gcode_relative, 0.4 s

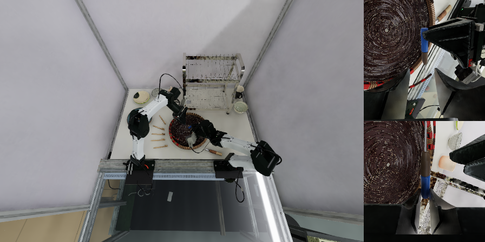R 252 -59 137, 47 71 -53, 41 36 84, 14. L 267 6 175, -28 -66 -70, -55 -49 68, 43. Camera -190 -4 979, 50 2 -87, 1 -100 -2

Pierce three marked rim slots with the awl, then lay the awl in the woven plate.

T1 G91 G1 X0.0 Y0.0 Z0.0 A0.0 B0.0 C0.0 S0.0
T2 G91 G1 X-14.5 Y-14.9 Z-16.9 A0.1 B0.2 C-0.1 S41.9
